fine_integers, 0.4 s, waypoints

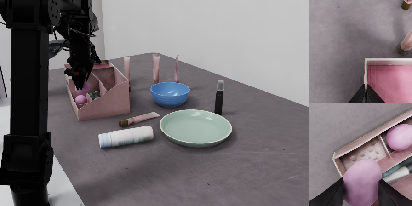R 235 15 107, 0 17 -99, 65 75 13, 33. L 383 223 111, 63 -13 -77, -21 -98 0, 2. Camera -55 -793 415, 52 75 -40, 82 -57 0
23486,1469,10726,-10557,-28869,-2472,3298,38317,22343,11064,28726,-3029,10396,231

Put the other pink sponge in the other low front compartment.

23973,2387,9522,-10430,-28826,-2552,3038,38339,22338,11066,28725,-3042,10400,0
